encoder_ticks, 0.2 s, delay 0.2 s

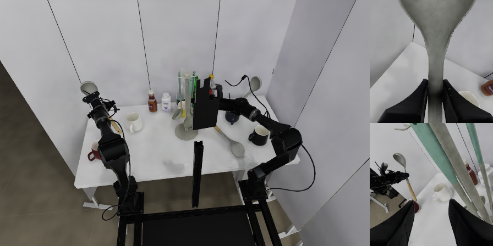R joints 23 71 -56 84 33 -59, 302 -46 323, 52 83 -19, 64 -53 -55, 43. L joints 22 76 -62 -18 22 2, 397 427 245, 82 18 -54, 37 -89 25, 18. Camera -544 105 1044, 69 -8 -71, -12 -99 0
2313,2861,1407,3003,2422,1378,43,2296,2912,1347,1842,2303,2066,18

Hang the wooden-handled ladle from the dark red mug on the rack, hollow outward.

2642,2984,1356,3040,1959,1754,44,2150,2878,1492,1708,2016,1784,0
